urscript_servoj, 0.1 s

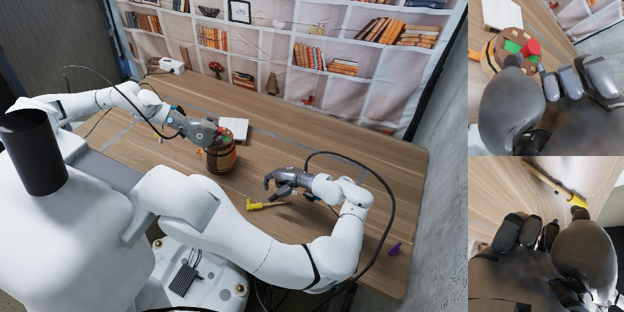R joints -47 -68 -22 -79 -21 63 23, 401 -257 74, -18 23 -96, -81 -58 1, 33, tips -62 -143 232, -61 -188 232, -28 -136 138, -7 -141 132, 7 -152 120. L joints 21 55 47 -139 97 -46 -13, 460 -1 203, 88 5 -48, 6 -100 1, 34, tips -66 145 221, -66 189 221, -32 148 125, -15 158 120, 5 162 111. Camera -231 -439 965, 60 31 -73, 46 -89 0
servoj([-0.8287, -1.1785, -0.3816, -1.3808, -0.3607, 1.0919, 0.3993]) # right
rq_move(165) # right
set_thumb([-0.062, -0.143, 0.232]) # right
set_index([-0.061, -0.188, 0.232]) # right
set_middle([-0.028, -0.136, 0.138]) # right
set_ring([-0.007, -0.141, 0.132]) # right
set_little([0.007, -0.152, 0.120]) # right
servoj([0.3615, 0.9606, 0.8222, -2.4193, 1.6845, -0.8098, -0.2264]) # left
rq_move(163) # left
set_thumb([-0.066, 0.145, 0.221]) # left
set_index([-0.066, 0.189, 0.221]) # left
set_middle([-0.032, 0.148, 0.125]) # left
set_ring([-0.015, 0.158, 0.120]) # left
set_little([0.005, 0.162, 0.111]) # left

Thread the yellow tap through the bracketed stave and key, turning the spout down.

servoj([-0.8390, -1.1757, -0.3596, -1.3784, -0.4288, 1.1200, 0.3550]) # right
rq_move(155) # left
set_index([-0.065, 0.188, 0.221]) # left
set_middle([-0.032, 0.148, 0.126]) # left
